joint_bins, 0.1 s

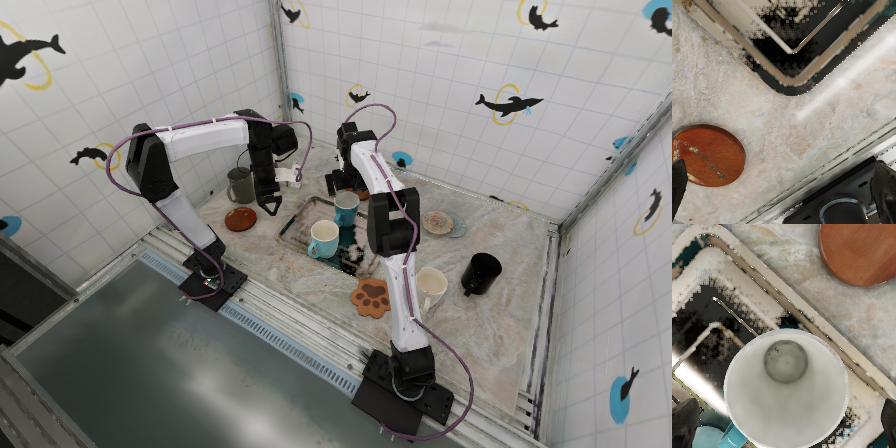R joints 44 134 133 -68 -1 -1, 385 68 144, 25 25 -94, 70 -72 0, 96. L joints -19 81 71 -81 0 27, 213 234 163, -1 0 -100, -71 -71 1, 95. Camera -249 -264 783, 58 34 -74, 51 -86 0

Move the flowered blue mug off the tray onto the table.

128 128 119 135 128 128 255 128 128 128 128 128 128 255
